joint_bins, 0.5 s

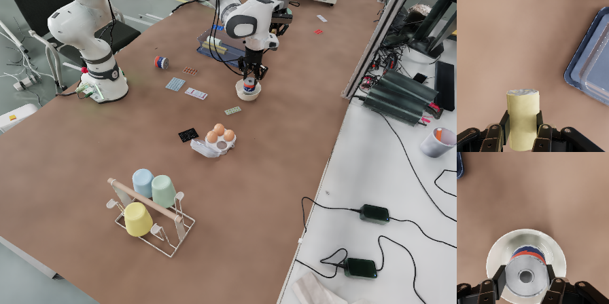R joints 0 33 30 -107 -22 134 -39, 558 -224 81, 0 2 -100, 99 -14 0, 53. L joints -10 35 -31 -104 23 133 13, 520 135 87, -1 -2 -100, -90 -44 2, 33. Camera 884 -1138 848, -24 54 -81, 89 46 4

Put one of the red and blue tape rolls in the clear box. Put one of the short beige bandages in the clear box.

127 114 135 127 136 116 125 39 108 108 129 115 115 125 45 1
